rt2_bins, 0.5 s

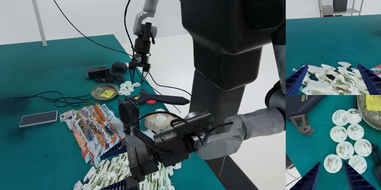R 151 -422 21, 30 41 -86, 81 -59 0, 51. L 442 210 125, 95 -16 -28, -17 -99 1, 103. Camera 465 609 611, -27 -80 -53, -95 32 0

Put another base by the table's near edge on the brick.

0 128 127 124 128 128 128 130 128 128 128 128 128 128 0
